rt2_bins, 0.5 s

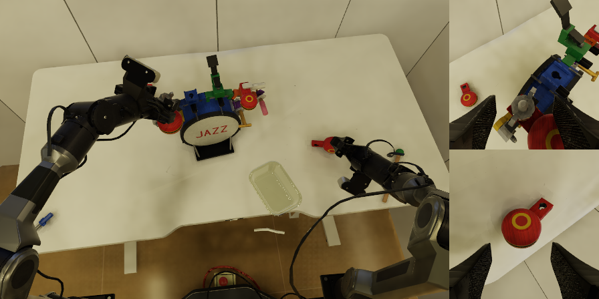R 358 -362 62, 74 18 -65, 26 81 52, 66. L 430 95 241, 60 -45 -66, -59 -81 1, 62. Camera -7 -15 868, 43 -3 -90, -7 -100 -1

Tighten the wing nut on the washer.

0 128 128 128 128 128 128 87 128 128 128 126 130 199 96
